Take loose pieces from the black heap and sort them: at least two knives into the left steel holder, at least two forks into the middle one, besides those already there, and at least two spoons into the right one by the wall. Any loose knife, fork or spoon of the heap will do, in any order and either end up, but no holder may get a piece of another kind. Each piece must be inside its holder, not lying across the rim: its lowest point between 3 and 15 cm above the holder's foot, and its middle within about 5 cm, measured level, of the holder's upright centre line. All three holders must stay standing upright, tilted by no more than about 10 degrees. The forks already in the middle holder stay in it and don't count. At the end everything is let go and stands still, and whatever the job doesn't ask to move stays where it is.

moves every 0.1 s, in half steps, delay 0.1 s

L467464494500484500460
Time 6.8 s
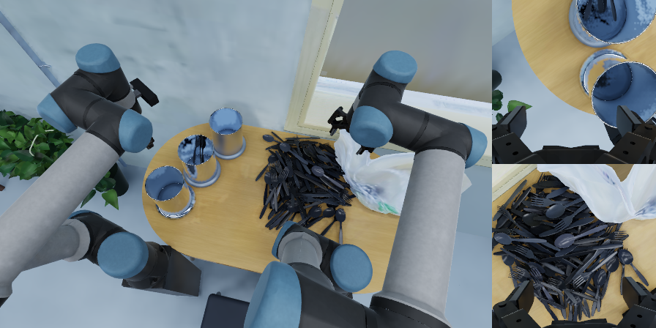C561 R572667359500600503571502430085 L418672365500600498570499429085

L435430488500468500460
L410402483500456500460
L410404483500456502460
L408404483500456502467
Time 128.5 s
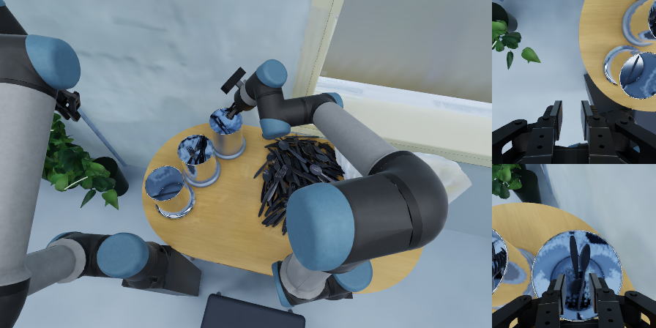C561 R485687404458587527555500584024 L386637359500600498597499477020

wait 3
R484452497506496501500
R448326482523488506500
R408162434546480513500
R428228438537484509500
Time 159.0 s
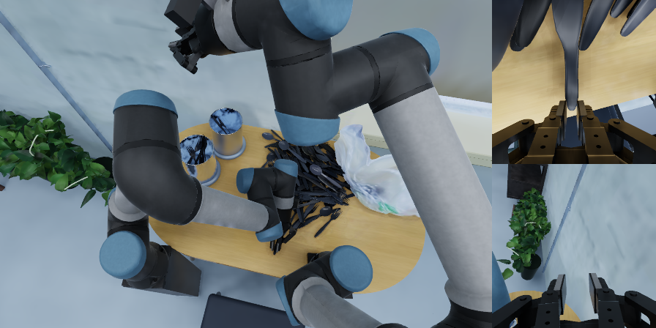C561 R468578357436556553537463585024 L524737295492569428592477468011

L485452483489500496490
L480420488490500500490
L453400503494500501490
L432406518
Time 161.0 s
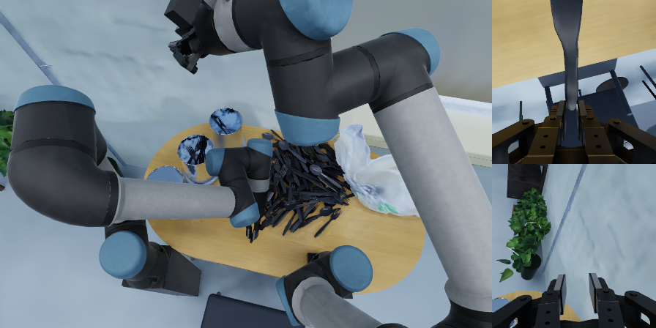C561 R468578357436556553537463585024 L503715301493570429593478469011

L460582629564468516490
L464572642569462513490
L463558646568458508490
L466540640564454506490
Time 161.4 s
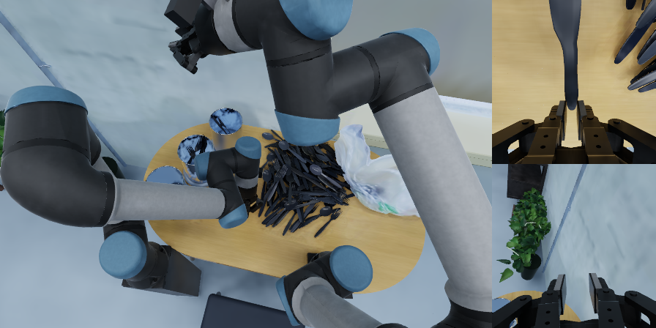C561 R468578357436556553537463585024 L496731326496593465599499485011

L469524624557458502490
L475512599543464498490
L482504564527478497490
L491500529513488498490
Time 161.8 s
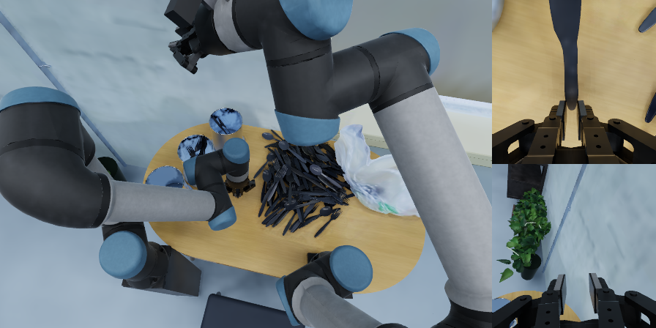C561 R468578357436556553537463585024 L490736347500600497600501509011

L497498506
hold
hold
hold
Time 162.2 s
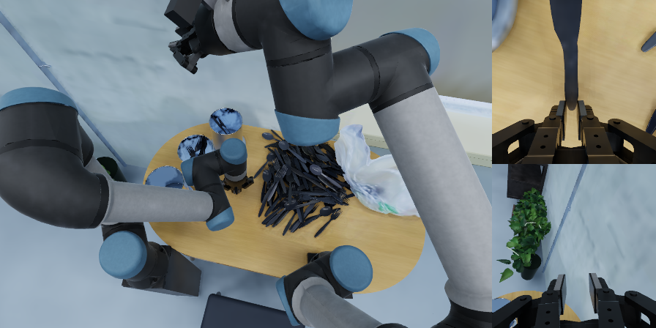C561 R468578357436556553537463585024 L490736349500600500599500512011

hold
L500502500
L500504500
L500506502
L500508502
L500506502
L500506502
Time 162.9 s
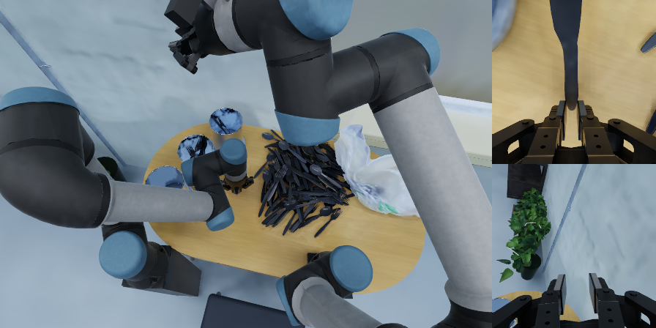C561 R468578357436556553537463585024 L490736350500600500599500512011

L500506502
L500508502
L498506502
L497506504
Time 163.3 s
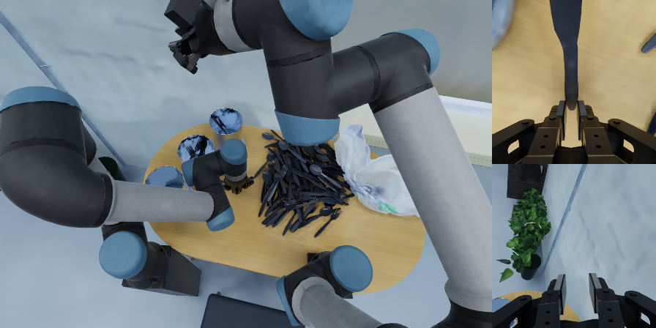C561 R468578357436556553537463585024 L490737350500600500599500512011

L497506506
L499506504
L499504504
L501504506
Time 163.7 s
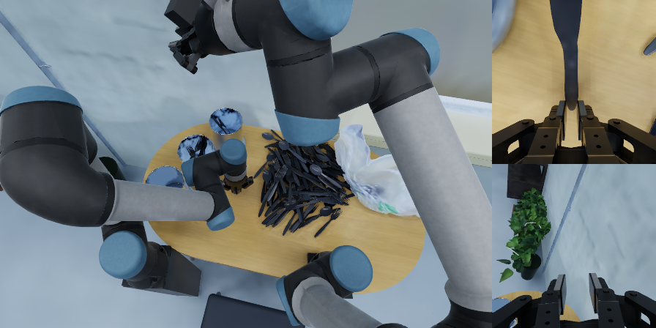C561 R468578357436556553537463585024 L489737350500600500599500512011

L499504506
L501504504
L501504504
L501504504
L501504506
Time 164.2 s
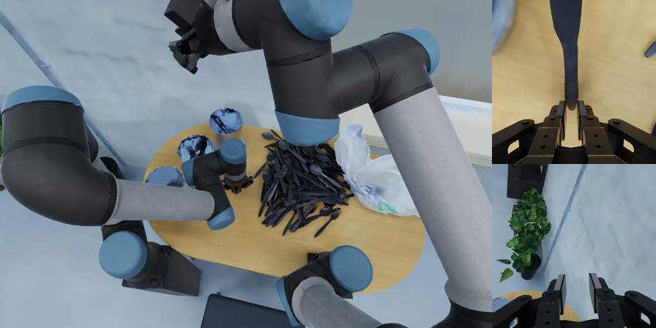C561 R468578357436556553537463585024 L489738351500600500599500512011

L501504506
L501504506
L501504506
L500500500
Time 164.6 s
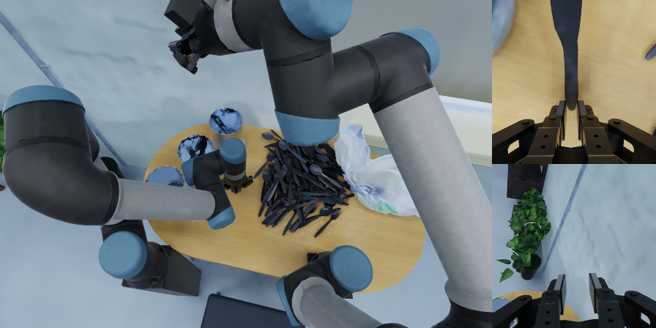C561 R468578357436556553537463585024 L489738351500600500599500512011

hold
hold
hold
hold
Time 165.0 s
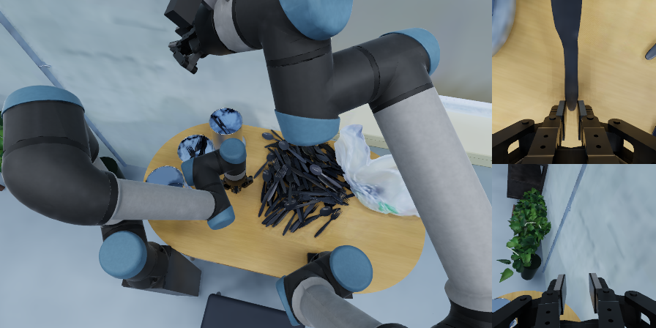C561 R468578357436556553537463585024 L489738351500600500599500512011

L500502502
L501502504
L501502504
L501502504
L499504504
L499504504
L499504504
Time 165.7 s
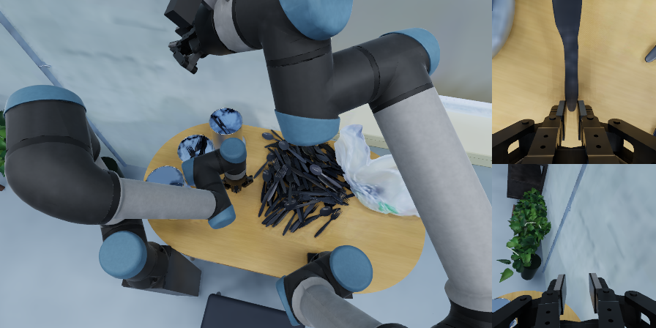C561 R468578357436556553537463585024 L489739352500600500599500512011

L499504504
L497504504
L497504504
L497504504
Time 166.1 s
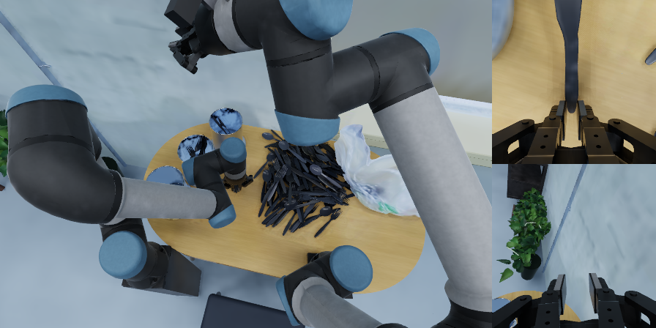C561 R468578357436556553537463585024 L489739352500600500599500512011

L499504504
L500504502
L500504502
L497504504
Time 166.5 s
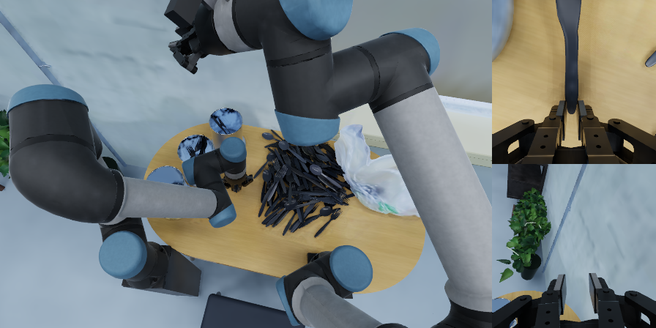C561 R468578357436556553537463585024 L489739353500600500599500512011

L497506504
L497506504
L500504502
L497504504
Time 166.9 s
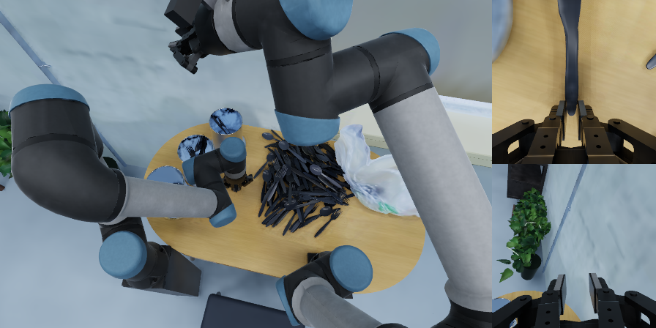C561 R468578357436556553537463585024 L489740353500600500599500512011

L497504504
L498504502
hold
hold
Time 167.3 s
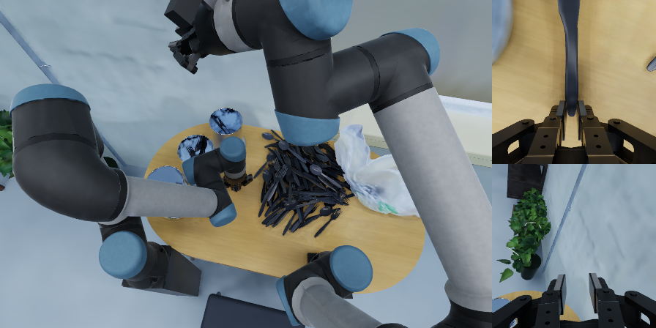C561 R468578357436556553537463585024 L489740354500600500599500512011

hold
L498474500
L498446500496500501490
L492414497490498500490
L487404495486498501490
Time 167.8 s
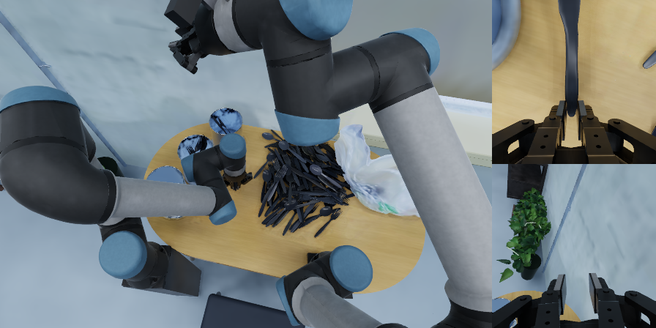C561 R468578357436556553537463585024 L488736354500600500599501512011

L477392492484496501490
L475388491483496503490
L474386489481496503490
L474386489479496502490
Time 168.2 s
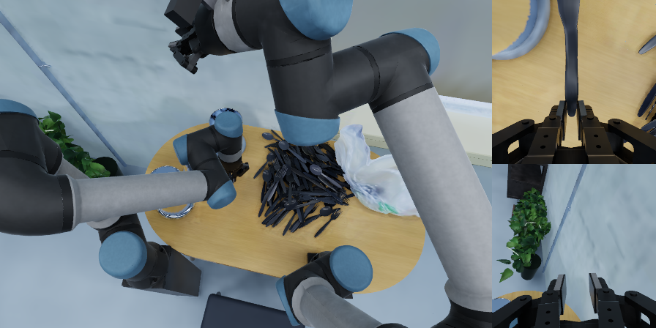C561 R468578357436556553537463585024 L484716352497599488599505515011

L472384489479496502490
L472384489481496503490
L472384489481496503490
L472384489482496501490
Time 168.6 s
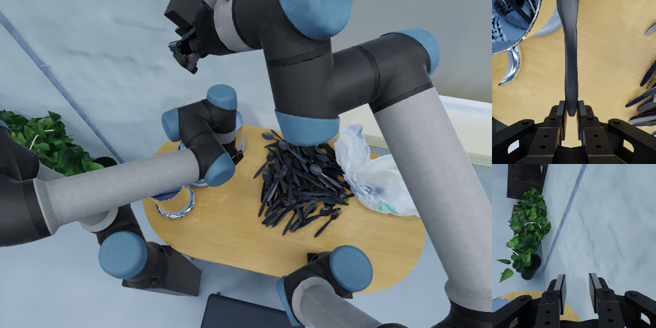C561 R468578357436556553537463585024 L479696350495597475598509516011

L472384489480496500490
L472384489481496503490
L483426493487498502490
L492466499
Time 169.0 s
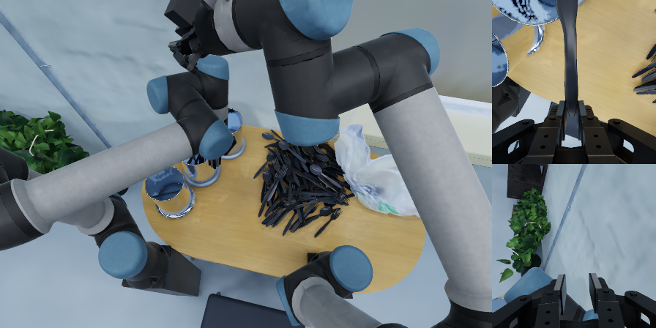C561 R468578357436556553537463585024 L474677347494593463598513517011

hold
hold
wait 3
L490500498496498499490
L465504491484494499490
